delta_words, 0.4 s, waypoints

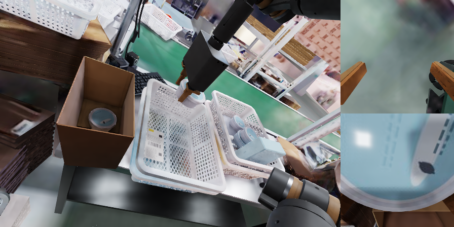R 160 226 394, -1 100 4, 10 4 -99, 68. L -291 910 -335, -13 98 16, 75 -1 66, 72. Base. Head -49 54. Camera 509, 33 60 73, 88 -48 0

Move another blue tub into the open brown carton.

R left 99 up 8 near 44 ccw 1 close 11 L right 0 B500500500 E501499
